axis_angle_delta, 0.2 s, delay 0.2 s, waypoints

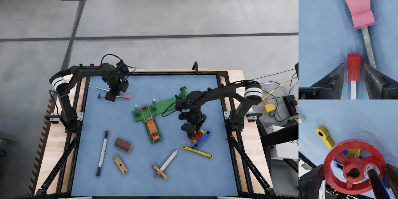R -57 -229 49, -68 -3 -73, 58 -64 -51, 72. L 220 223 24, -1 -3 -100, -95 30 0, 21. Camera -301 10 1031, 42 1 -91, 0 -100 -1

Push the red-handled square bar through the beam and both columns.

right position: 0.1 -0.1 0.7; rotation: -0.53 0.81 0.27 0.1; gripper: 3.0
left position: 0.0 0.0 -0.3; rotation: 0.39 0.67 0.63 0.3; gripper: 2.1
